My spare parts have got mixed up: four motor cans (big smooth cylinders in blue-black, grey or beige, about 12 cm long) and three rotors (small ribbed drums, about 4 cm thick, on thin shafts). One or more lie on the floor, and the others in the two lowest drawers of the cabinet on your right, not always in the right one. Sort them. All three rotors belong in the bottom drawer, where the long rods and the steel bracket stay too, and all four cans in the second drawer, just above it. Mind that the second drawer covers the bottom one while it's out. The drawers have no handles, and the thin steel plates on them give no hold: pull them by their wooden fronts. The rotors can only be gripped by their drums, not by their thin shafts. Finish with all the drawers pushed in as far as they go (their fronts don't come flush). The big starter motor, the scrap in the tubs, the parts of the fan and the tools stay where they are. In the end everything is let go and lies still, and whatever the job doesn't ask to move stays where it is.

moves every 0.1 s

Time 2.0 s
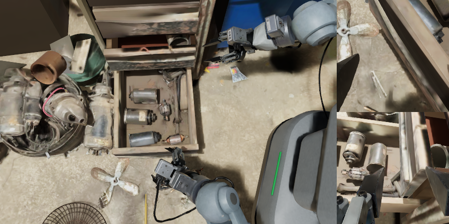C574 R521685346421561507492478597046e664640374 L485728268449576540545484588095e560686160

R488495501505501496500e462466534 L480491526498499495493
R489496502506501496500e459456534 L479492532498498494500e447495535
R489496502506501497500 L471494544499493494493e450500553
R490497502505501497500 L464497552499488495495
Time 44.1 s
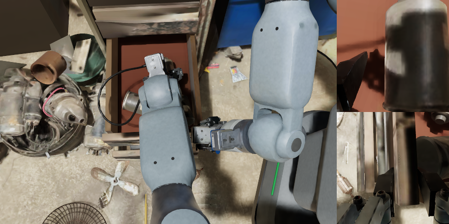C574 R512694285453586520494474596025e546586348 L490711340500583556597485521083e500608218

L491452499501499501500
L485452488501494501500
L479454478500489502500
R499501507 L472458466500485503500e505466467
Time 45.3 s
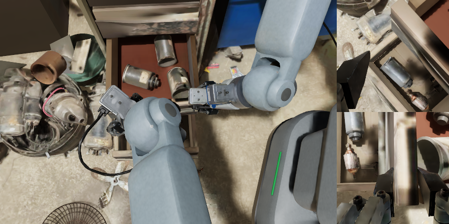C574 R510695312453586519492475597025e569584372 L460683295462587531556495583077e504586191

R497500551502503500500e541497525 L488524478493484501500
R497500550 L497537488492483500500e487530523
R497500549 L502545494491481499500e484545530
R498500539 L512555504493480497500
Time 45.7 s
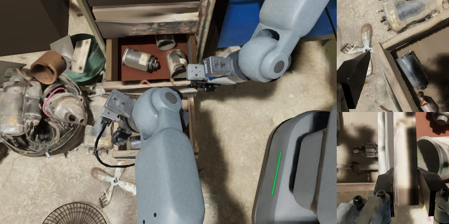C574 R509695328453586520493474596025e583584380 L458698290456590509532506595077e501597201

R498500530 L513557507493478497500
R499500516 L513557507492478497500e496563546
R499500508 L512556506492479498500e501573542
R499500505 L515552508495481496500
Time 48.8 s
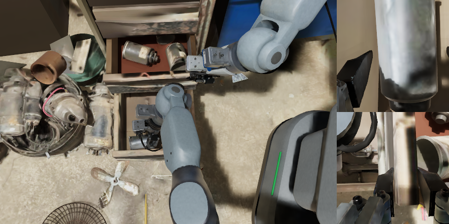C574 R509695333453586520494474596025e588585382 L472761289465590475486522597068e510651229

R499500504 L501503500500500500460
R499500504 L502502501500500500460
R499500504 L502503499500500500460
R499500504 L502503498499500500460
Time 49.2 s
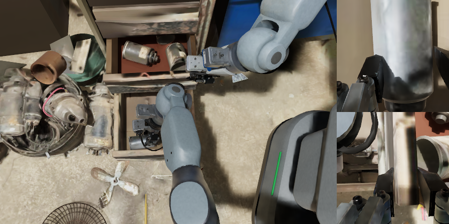C574 R509695333453586520494474596025e588585382 L472761290465590475486521597046e510651230

R499500504 L502503498499500500460
R499500504 L501498498
R499500504 L501492499
R499500504 L500481501501500500490
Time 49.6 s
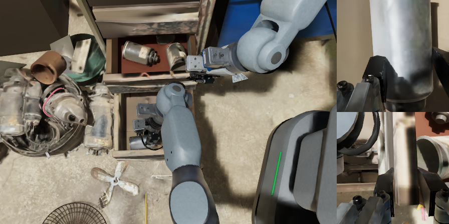C574 R509695333453586520494474596025e588585382 L472759289465590475486522597040e509650229

R499500504 L497472503502500500460
R499500504 L496459507504500501460
R499500504 L497452509506500501460
R499500504 L498446509509501501490
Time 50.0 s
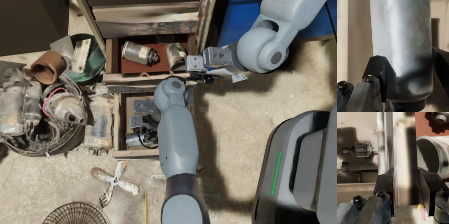C574 R509695333453586520494474596025e588585382 L471744291465591480486516598040e505643223

R499500504 L499443509511501502490
R499500504 L500464506507501502490
R499500504 L502487505503501500490
R499500504 L503500502
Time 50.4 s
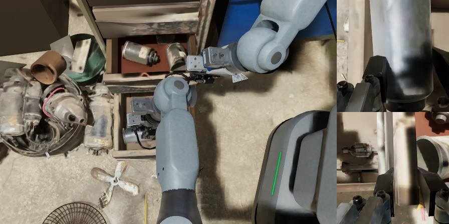C574 R509695333453586520494474596025e588585382 L471732292463592487486508599040e501636216

R499500504
R499500504
R499500504
R499500504
R499500504
R499500504 L492487499501506501490
R499500504 L484474497502511502490
R499500504 L474453496504516503490
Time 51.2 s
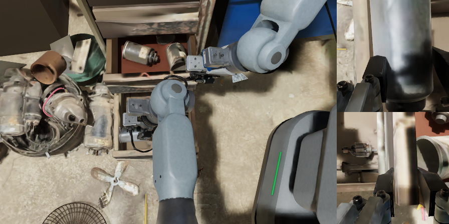C574 R509695333453586520494474596025e588585382 L467726291462592493497507600040e500632210

R499500504 L472442499505520504490
R500500498 L473433504505521505490
R500500491 L478431508505521506490
R501500475 L484430514505521506490
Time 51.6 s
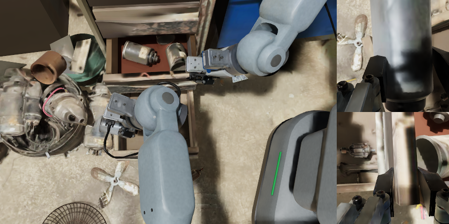C574 R509695332454586523496472596025e584584380 L457701293457590511527501596040e499619197

R502500460 L487431517504520505490
R502500449498497500500 L492443523503519502490
R502500447498497500500 L495454526503518500490
R502500450 L499474528501515497490
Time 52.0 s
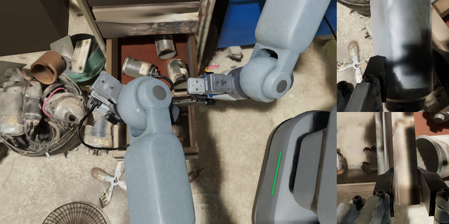C574 R510695315454586522496473596025e569583371 L455682302461589526552498585040e499609195

R502500451 L502487530499513495490
R502500451 L504496527499510495490
R502500451 L502498521500506496490e504463523
R502500452 L504501523499504497490
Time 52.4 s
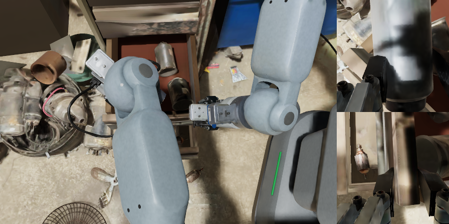C574 R511695298454586522496473596025e554584358 L459680313473591530563493577040e499602204

R502500452 L506502528497504498490
R501500463 L518507540499500498490e508481545
R501500473 L520507545499496501490
R500500488 L521518540501496500490
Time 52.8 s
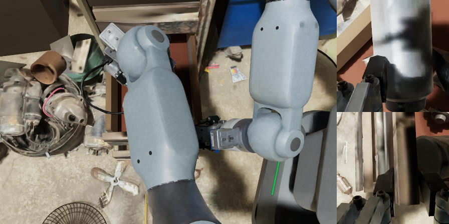C574 R512695285454586521495474596025e546585348 L467684329475592529563493577040e502596220

R500500496 L519525531501497500490e499533525
R500500498 L508540515e496546513
R500500498 L509552511
R500500498 L507554505
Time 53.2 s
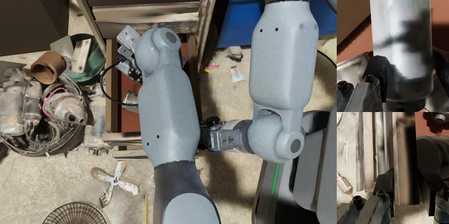C574 R512695285454586521495473596025e546585348 L471700336474592529561493579040e501610227

R500500498 L503548502e500537505
R500500498e499506502 L501536501e501531503
Re499506502 L503528502
R500500498 L502518504
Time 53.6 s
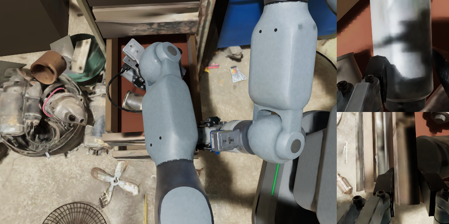C574 R512695285453586521495473596025e545586348 L471713336474592529561492579040e502620229

L501515501
L500508500500499500533
L500502500500499500533
L499499501500500500530
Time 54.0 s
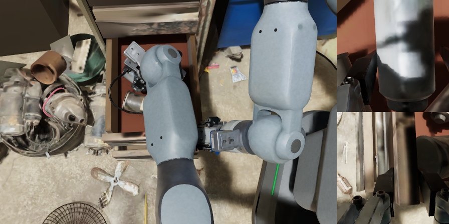C574 R512695285453586521495473596025e545587348 L472716336474592529560492579066e502622230

L500500501500500500512
hold
hold
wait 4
L499486499
